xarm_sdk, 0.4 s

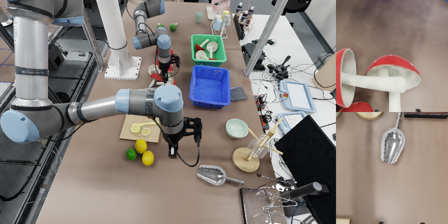R 434 -835 332, 10 -6 -99, -1 -100 5, 52. L 347 -206 96, 0 0 -100, 24 -97 0, 51. Camera 420 -1130 1011, -3 57 -82, 100 6 1
right.set_servo_cartesian([434.4, -834.8, 332.0, 176.8, -5.5, -0.5])
right.set_gripper_position(504)
left.set_servo_cartesian([347.0, -206.1, 96.0, -179.9, -0.1, 14.0])
left.set_gripper_position(495)

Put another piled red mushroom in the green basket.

right.set_servo_cartesian([434.3, -834.7, 332.1, 176.9, -5.5, -0.6])
right.set_gripper_position(500)
left.set_servo_cartesian([347.0, -204.3, 66.9, -179.9, -0.1, 15.0])
left.set_gripper_position(500)
